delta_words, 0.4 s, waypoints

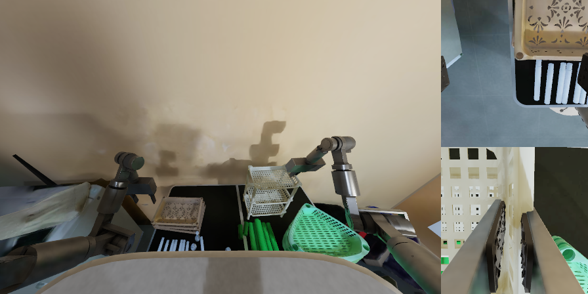R 452 580 546, -2 94 33, 100 0 6, 9. L -435 656 419, -2 100 -1, 100 2 -1, 94. Base. Camera 947, 0 56 83, 100 0 0

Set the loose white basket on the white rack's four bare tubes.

R down 11 away 5 tipnear 3 tipright 1 close 9 L left 1 tipaway 0 B500500500
